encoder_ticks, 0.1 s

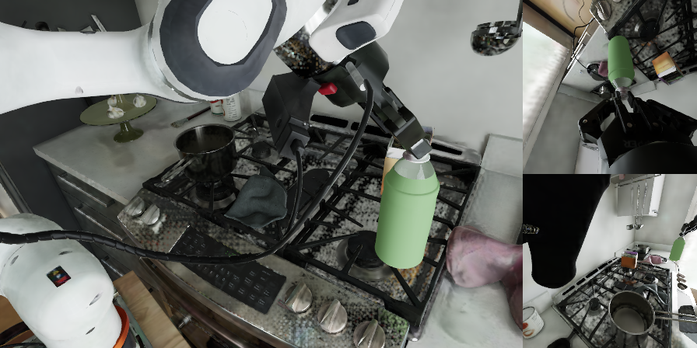R joints 10 -44 -37 -137 -44 135 29, 425 -307 360, 52 -39 -76, 58 82 -2, 21. Camera 49 -482 589, 50 66 -56, 76 -65 -10
2159,1548,1631,495,1550,3588,2379,21

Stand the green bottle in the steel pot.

2159,1481,1690,476,1581,3524,2374,0
